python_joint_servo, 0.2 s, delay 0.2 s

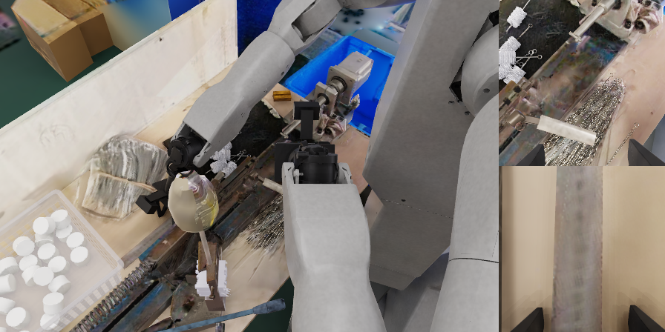R joints -54 -18 94 75 -59 -40 2, 541 159 -27, 17 44 -88, 91 -41 -3, 50. L joints 18 74 -53 -150 50 45 3, 258 72 251, 20 -64 -74, -95 -31 0, 51. Camera 199 542 893, 18 -54 -82, -95 -32 0
right.servo_j([-0.948, -0.308, 1.638, 1.311, -1.028, -0.704, 0.029])
right.gripper.move(0.050)
left.servo_j([0.308, 1.289, -0.923, -2.617, 0.878, 0.792, 0.044])
left.gripper.move(0.051)

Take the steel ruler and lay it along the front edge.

right.servo_j([-0.948, -0.304, 1.642, 1.303, -1.025, -0.702, 0.048])
right.gripper.move(0.000)
left.gripper.move(0.052)
